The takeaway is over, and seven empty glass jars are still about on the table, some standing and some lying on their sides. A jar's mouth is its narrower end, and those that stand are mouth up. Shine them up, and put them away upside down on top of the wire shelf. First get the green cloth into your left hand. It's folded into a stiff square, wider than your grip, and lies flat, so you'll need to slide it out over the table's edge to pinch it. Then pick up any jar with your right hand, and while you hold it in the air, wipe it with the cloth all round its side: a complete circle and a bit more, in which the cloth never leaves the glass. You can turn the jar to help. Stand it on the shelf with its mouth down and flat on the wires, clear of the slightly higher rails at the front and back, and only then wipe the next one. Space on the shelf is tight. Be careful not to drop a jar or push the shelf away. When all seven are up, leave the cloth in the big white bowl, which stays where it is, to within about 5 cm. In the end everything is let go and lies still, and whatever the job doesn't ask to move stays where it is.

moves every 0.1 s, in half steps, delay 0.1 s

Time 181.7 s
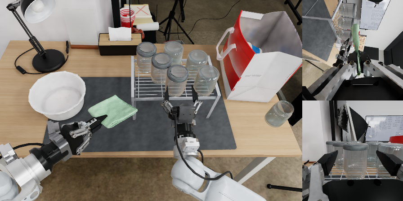C554 R532650380495482598600501505089e613669259 L477632337567517572498403525006e386561226

R569534490494482505510
R567534488493480507500
R570538488491482505500
R549522491494490502500
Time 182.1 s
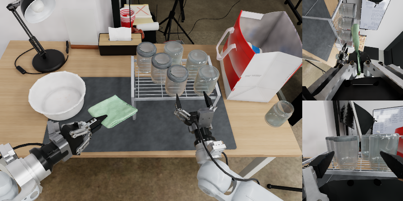C554 R543656378482486597598506519100e626661248 L477632337567517572498403525006e386561226

R550524493493490501500
R556530490493484504500
R578536492493486504500e539452444
R553528496494492502500e521474463
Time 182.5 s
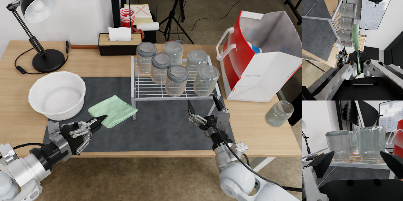C554 R553660376472490595595511529100e634652239 L477632337567517572498403525006e386561226

R555528496493492501500
R560530492493486504500
R583538493493488501500
R555528496494494500500
